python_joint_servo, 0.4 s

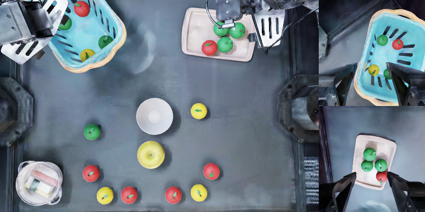R joints -39 -12 27 -6 68 -40, 210 -238 153, 15 3 -99, -99 -6 -16, 61. L joints 21 -10 20 22 89 -125, 172 243 194, 30 28 -91, 79 -61 7, 55. Camera -34 -9 719, 7 0 -100, -1 -100 0
right.servo_j([-0.676, -0.210, 0.464, -0.102, 1.184, -0.700])
right.gripper.move(0.061)
left.servo_j([0.373, -0.167, 0.356, 0.390, 1.550, -2.179])
left.gripper.move(0.055)

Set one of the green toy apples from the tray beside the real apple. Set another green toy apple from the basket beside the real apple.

right.servo_j([-0.774, -0.151, 0.536, -0.076, 1.040, -0.776])
right.gripper.move(0.062)
left.servo_j([0.683, 0.125, 0.098, 0.362, 1.650, -2.420])
